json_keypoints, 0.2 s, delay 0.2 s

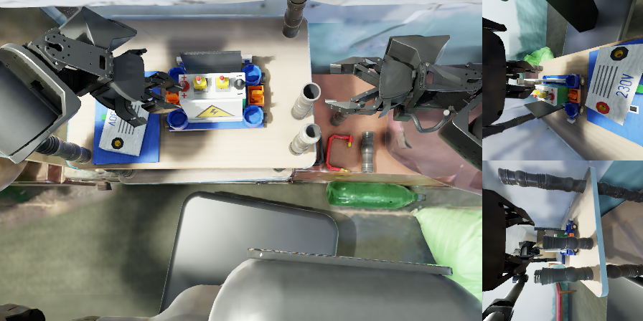R 410 -107 170, 10 95 -28, -100 10 -2, 62. L 369 194 175, 6 -62 -79, 100 9 0, 30. Camera 168 55 730, 16 1 -99, 5 -100 0
{"right": {"points": [397.9, -221.2, 203.4, 450.6, -110.6, 170.3, 368.7, -102.6, 168.9]}, "left": {"points": [361.7, 268.4, 269.5, 394.1, 196.8, 175.4, 343.9, 192.2, 175.2]}}

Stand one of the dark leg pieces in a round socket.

{"right": {"points": [390.4, -232.2, 159.2, 444.0, -121.6, 127.8, 362.0, -112.6, 128.0]}, "left": {"points": [361.8, 268.4, 269.5, 394.5, 196.8, 175.4, 343.7, 192.1, 175.1]}}
